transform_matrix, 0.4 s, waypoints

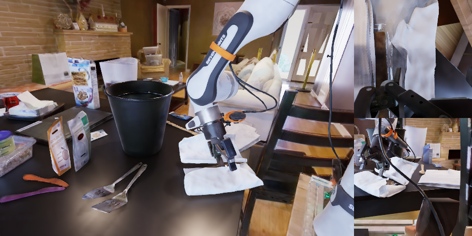R 320 -34 66, -56 17 -81, -63 55 55, 89. Camera 161 495 481, 53 -74 -41, -80 -60 3
matrix: -0.543 -0.625 -0.561 0.320 -0.815 0.553 0.172 -0.034 0.203 0.551 -0.810 0.066; gripper: 0.089

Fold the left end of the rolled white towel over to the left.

matrix: -0.526 -0.632 -0.569 0.307 -0.823 0.548 0.153 -0.035 0.215 0.549 -0.808 0.057
